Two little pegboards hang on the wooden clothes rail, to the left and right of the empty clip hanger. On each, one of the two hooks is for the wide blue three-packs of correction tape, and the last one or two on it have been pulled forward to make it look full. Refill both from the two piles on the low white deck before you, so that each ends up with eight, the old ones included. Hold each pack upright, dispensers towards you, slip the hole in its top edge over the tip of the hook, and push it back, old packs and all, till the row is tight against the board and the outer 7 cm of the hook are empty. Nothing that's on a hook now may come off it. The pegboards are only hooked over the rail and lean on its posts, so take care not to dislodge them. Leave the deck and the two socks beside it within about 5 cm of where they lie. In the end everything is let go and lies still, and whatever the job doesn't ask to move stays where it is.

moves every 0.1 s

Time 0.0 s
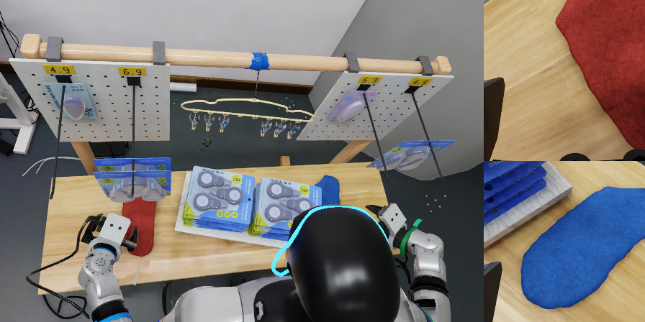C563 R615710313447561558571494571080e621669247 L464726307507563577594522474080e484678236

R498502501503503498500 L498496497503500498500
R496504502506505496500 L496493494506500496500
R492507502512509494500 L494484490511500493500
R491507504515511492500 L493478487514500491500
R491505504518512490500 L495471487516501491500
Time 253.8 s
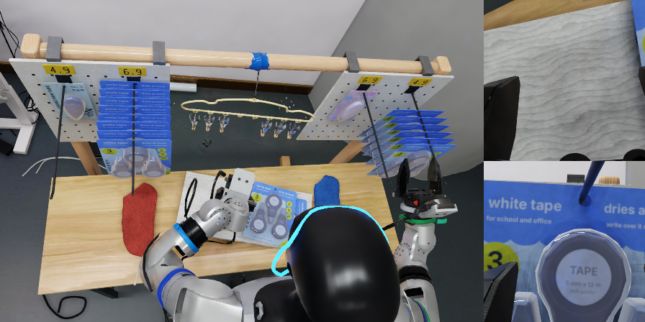C563 R629658331491449585600497509064e620672252 L534717326515579560597500476064e493681275

R484520488492502501500 L477502496503494497500
R480524489490501500500 L478504497503494499500
R476525490490501501500 L485503499503496499500
R476528489488502501500 L490504500503497500500
R473532489486502501500 L491505500502497500500
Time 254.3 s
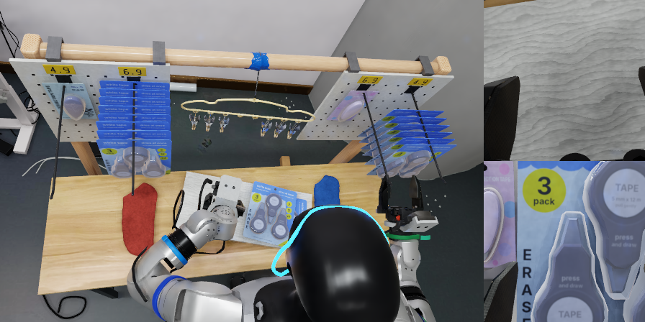C563 R621669325495464593600499504064e618671243 L528720323513577562598499481064e489682270

R479522493490500500500 L493504500501497500500
R478523494490500501500 L495502500
R476528494487501501500 L495501501
R472534493484502501500 L495501501
R470534496483502501500 L496500501
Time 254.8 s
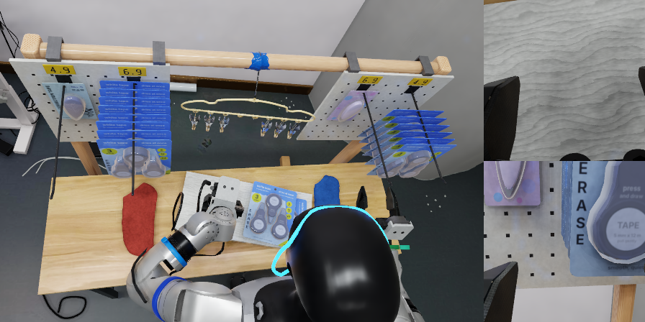C563 R612681322499482598600499501064e616671237 L528720323512577563598498482064e488682269

R469534498483502502500 L496500501
R470532499484501502500 L496500500
R469533501483501501500 L498500500
R468533503482502501500
R470528504484501501500
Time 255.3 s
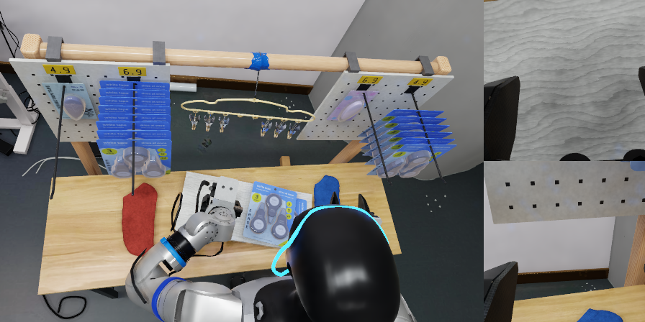C563 R601695323503506600600500497064e614674237 L527721323512577563599499483064e488682268

R470528505483501502500
R468530506481502502500
R471526505483501502500
R469526504481501502500
R468527504479501502500
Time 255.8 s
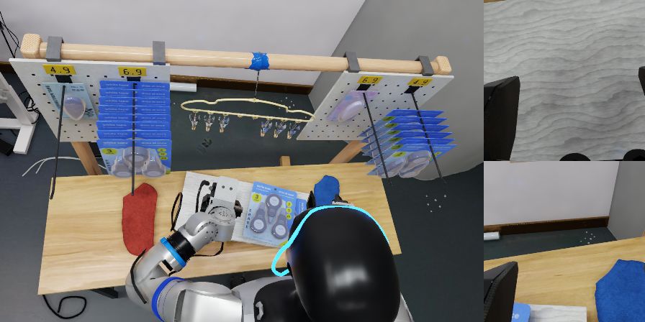C563 R590705326507530595600500493064e611679245 L527721323512577563599499483064e488682268

R472520503484500502500
R472521500482500502500
R469520502480500502500
R462521503476500503500
R465522499475499502500e470515532
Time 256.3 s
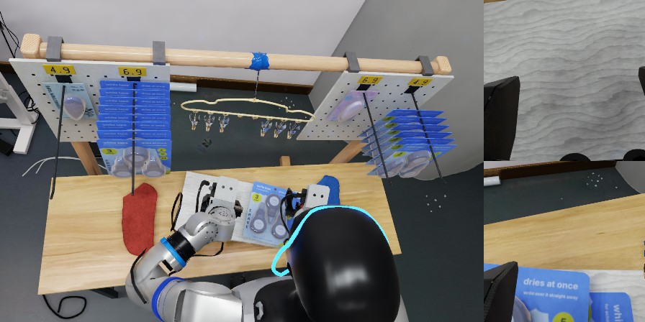C563 R577713329508556583599500490064e603686256 L527721323512577563599499483064e488682268

R476517496481499501500
R481513497484499501500
R483510499485499501500
R479509499485499502500
R484507498489498501500
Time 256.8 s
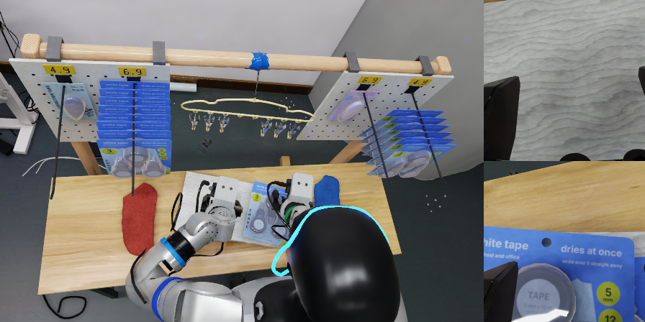C563 R571717329509573568599499488064e594688265 L527721323512577563599499483064e488682268

R487505498492498501500
R487504499493498502500
R486503499493498502500
R485503499493498502500
R487501500495498501500
